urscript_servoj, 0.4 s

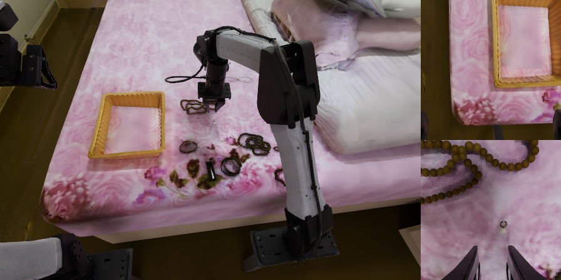R joints 19 133 116 -71 0 24, 435 -100 65, 3 0 -100, -9 -100 0, 23. L joints 13 77 97 -84 7 11, 273 288 313, 46 -2 -89, -2 -100 2, 98. Camera -68 14 569, 59 -14 -80, -14 -99 7
servoj([0.3388, 2.3251, 2.0277, -1.2419, 0.0078, 0.4197]) # right
rq_move(195) # right
servoj([0.2194, 1.3371, 1.6961, -1.4668, 0.1221, 0.1969]) # left
rq_move(0) # left

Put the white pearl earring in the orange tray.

servoj([0.3206, 2.3271, 1.9802, -1.2404, -0.0048, 0.4342]) # right
